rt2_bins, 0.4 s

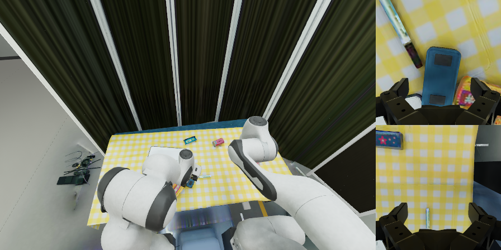R 337 -246 301, 0 -2 -100, -100 -1 0, 85. L 356 54 60, 0 0 -100, -91 42 0, 85. Camera -47 64 1071, 66 -4 -75, -8 -100 -2

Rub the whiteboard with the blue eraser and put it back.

0 128 128 128 128 128 128 0 130 131 110 128 128 127 27
